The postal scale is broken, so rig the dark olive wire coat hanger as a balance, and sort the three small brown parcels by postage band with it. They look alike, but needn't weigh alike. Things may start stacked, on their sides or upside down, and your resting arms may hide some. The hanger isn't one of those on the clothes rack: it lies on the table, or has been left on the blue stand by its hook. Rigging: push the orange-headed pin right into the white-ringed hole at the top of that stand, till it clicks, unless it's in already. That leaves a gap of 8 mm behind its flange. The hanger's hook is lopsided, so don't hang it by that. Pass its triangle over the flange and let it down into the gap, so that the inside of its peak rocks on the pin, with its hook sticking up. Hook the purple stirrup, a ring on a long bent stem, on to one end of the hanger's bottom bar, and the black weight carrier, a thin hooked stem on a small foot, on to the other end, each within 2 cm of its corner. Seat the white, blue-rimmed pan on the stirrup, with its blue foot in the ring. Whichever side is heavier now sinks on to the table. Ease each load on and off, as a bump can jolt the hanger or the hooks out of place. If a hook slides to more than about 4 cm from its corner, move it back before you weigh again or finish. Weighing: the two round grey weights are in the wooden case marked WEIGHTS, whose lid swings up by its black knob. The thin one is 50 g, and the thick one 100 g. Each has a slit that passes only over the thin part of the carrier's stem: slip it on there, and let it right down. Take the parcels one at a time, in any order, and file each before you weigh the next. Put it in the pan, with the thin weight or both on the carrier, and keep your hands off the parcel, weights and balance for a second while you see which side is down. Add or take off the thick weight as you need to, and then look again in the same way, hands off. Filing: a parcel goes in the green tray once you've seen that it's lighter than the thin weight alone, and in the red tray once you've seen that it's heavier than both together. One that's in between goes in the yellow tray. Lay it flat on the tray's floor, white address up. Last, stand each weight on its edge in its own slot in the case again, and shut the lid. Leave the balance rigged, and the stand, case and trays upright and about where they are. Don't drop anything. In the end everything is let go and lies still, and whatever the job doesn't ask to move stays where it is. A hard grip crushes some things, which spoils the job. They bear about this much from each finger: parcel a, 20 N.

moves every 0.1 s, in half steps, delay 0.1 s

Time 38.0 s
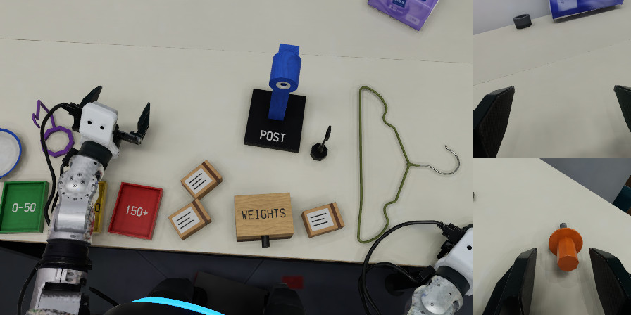C569 R598674285573526563568475431043e535652220 L445662344526516595594519471083e434650252

R504496499502502501460
R504496499502502501471
R502496501502500501486
R502498501502500499486
R502498501500500500486
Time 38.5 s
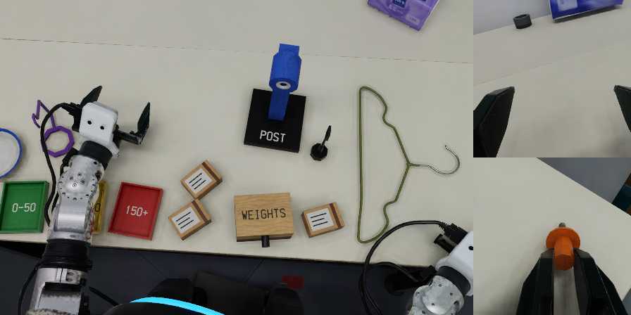C569 R598674285574526563568476430014e535652221 L445662344526516595594519471083e434650252

hold
hold
hold
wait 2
R498470501
R494442502
